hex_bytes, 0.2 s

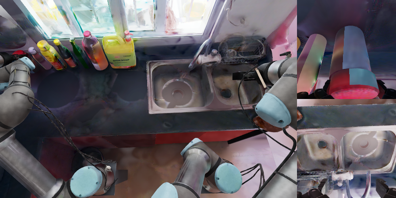R 376 575 342, -3 89 46, -100 -3 -1, 87. L -842 843 673, -3 71 71, -100 0 -5, 82. Camera 987, -2 92 40, 100 2 0

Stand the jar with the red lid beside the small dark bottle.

80080080080080080000B8088087EF807803802000
